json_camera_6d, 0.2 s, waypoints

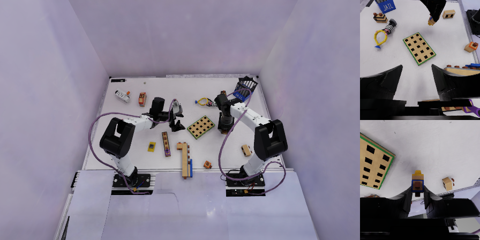R 263 65 976, 18 39 90, 96 14 -25, 31. L 18 10 990, 94 8 34, 12 85 -52, 82. Camera 953, -2 -51 -86
{"right": {"position": [0.263, 0.065, 0.976], "rotation": [0.220, -0.911, 0.350, 0.960, 0.137, -0.246], "gripper": 0.031}, "left": {"position": [0.018, 0.010, 0.990], "rotation": [0.333, -0.525, -0.783, 0.115, 0.847, -0.519], "gripper": 0.082}}

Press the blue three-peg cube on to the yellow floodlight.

{"right": {"position": [0.257, 0.038, 0.978], "rotation": [0.113, -0.992, 0.052, 0.966, 0.098, -0.240], "gripper": 0.000}, "left": {"position": [0.018, 0.010, 0.990], "rotation": [0.334, -0.526, -0.782, 0.116, 0.847, -0.519], "gripper": 0.082}}
